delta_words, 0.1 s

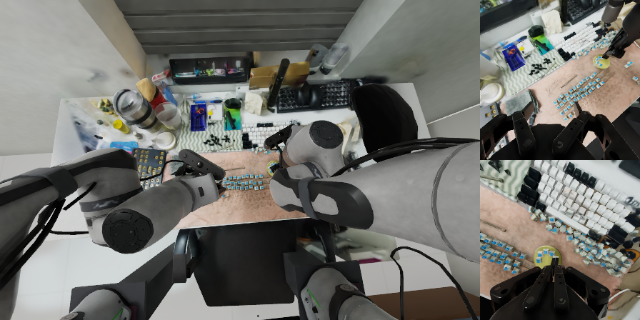R 192 682 127, 0 100 0, 86 0 52, 3. L -80 592 73, 22 91 34, 86 -1 -52, 88. Camera 714, 4 98 21, 100 -4 0

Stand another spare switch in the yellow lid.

R right 0 tipaway 0 close 1 L right 0 open 1
